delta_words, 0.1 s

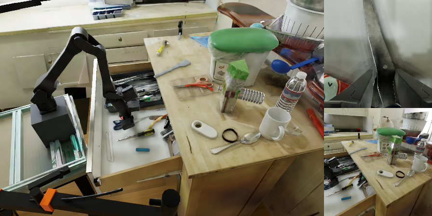R -165 768 735, 30 94 14, 25 6 -97, 17. Camera 587, 0 68 74, 100 1 0

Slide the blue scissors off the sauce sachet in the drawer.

R near 8 ccw 5 close 14
